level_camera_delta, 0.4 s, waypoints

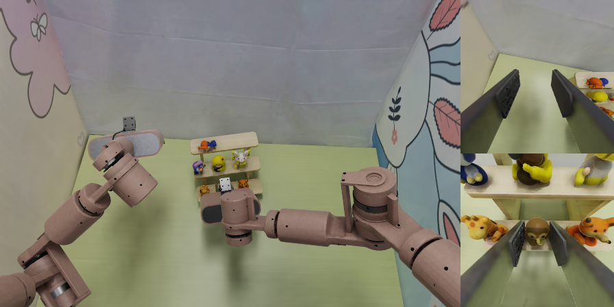R -19 992 487, -12 71 70, 99 0 16, 32. L -239 797 537, -8 77 64, 99 -1 14, 43. Camera 1062, 0 85 52, 100 0 0

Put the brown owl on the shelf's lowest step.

R500499499500501500518 L500500500500500500501
